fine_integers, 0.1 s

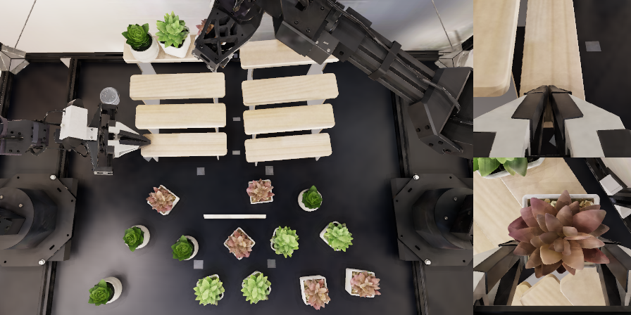R 321 25 225, 19 27 -94, 82 -57 0, 50. L 171 205 65, 3 -92 -39, -100 -2 -1, 0. Camera -4 -4 713, 21 0 -98, 0 -100 0
32067,2531,22485,-26106,-13753,-4482,5015,17082,20478,6550,15148,-14853,10156,0

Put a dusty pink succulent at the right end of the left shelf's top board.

32503,2581,22700,-26002,-13773,-4602,2956,16608,20708,5796,15363,-14853,9825,0
